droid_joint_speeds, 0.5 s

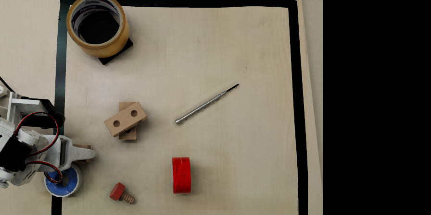R joints 31 -16 46 64 30, 122 -70 24, -4 3 -100, -100 6 5, 61. Camera 286 -73 549, -1 14 -99, 100 1 -1

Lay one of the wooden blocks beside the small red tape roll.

[0.00, -0.08, -0.10, 0.17, 0.00, 0.82]
